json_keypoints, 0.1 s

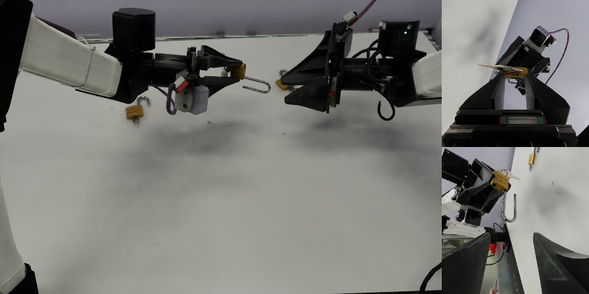R 375 -104 128, 27 95 -15, 22 -22 -95, 58. L 410 -3 143, 0 -99 -15, 39 -13 91, 29. Camera -106 24 535, 65 0 -76, -2 -100 -2
{"right": {"points": [342.0, -217.6, 146.7, 366.3, -95.2, 165.2, 383.1, -112.1, 91.2]}, "left": {"points": [410.1, 115.8, 160.8, 419.4, -6.2, 165.8, 400.5, 0.4, 121.0]}}

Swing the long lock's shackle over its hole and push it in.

{"right": {"points": [344.5, -215.3, 146.1, 370.3, -94.1, 169.6, 384.3, -107.4, 94.4]}, "left": {"points": [409.3, 115.6, 159.7, 416.1, -5.2, 156.2, 403.3, -0.7, 126.8]}}
